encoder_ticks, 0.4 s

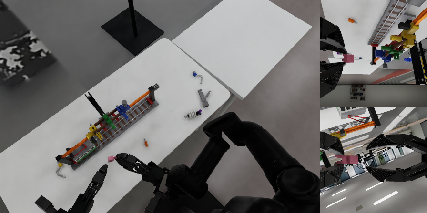R joints 136 -150 -79 -122 -9 60 -64, 440 45 244, 92 37 12, 4 -39 92, 17. L joints -108 69 -140 -113 153 19 -16, 438 108 267, 37 -85 -36, 2 -38 92, 34. Camera 242 6 1053, 28 -27 -92, -69 -72 0
3596,342,1145,663,1947,2733,1321,17,824,2832,455,762,3794,2260,1870,34

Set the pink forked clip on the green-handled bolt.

3596,342,1145,662,1947,2733,1321,0,831,2823,458,762,3805,2248,1867,35
